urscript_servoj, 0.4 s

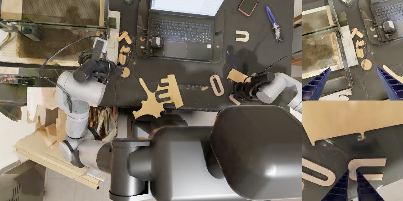R joints -17 -83 46 -119 -64 60 -9, 199 -343 19, 0 1 -100, -60 -80 -1, 17. L joints -3 39 26 -139 54 101 87, 340 318 213, 54 -15 -83, -29 -96 -1, 103. Camera 159 202 992, 1 -9 -100, 0 -100 9
servoj([-0.2948, -1.4538, 0.8101, -2.0825, -1.1234, 1.0389, -0.1572]) # right
rq_move(212) # right
servoj([-0.0487, 0.6807, 0.4458, -2.4224, 0.9403, 1.7698, 1.5212]) # left
rq_move(0) # left

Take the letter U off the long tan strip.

servoj([-0.2929, -1.4389, 0.8174, -2.0613, -1.1151, 1.0321, -0.1671]) # right
rq_move(180) # right
